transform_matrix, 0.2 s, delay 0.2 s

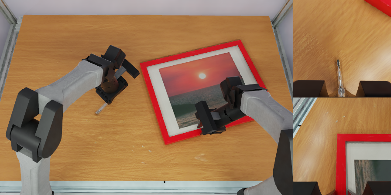R 250 -202 28, -18 62 -76, 96 28 0, 23. L 363 138 13, 12 -11 -99, -72 -70 -1, 13. Camera 18 5 843, 40 -1 -92, 0 -100 2
right matrix: -0.214 0.961 -0.178 0.250 0.732 0.278 0.622 -0.202 0.647 0.003 -0.762 0.028; gripper: 0.023
left matrix: 0.687 -0.717 0.116 0.363 -0.709 -0.697 -0.108 0.138 0.159 -0.008 -0.987 0.013; gripper: 0.013

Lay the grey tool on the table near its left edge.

right matrix: -0.206 0.961 -0.187 0.249 0.738 0.278 0.615 -0.204 0.643 -0.011 -0.766 0.027; gripper: 0.018
left matrix: 0.685 -0.720 0.111 0.362 -0.712 -0.694 -0.111 0.137 0.157 -0.002 -0.988 0.013; gripper: 0.010
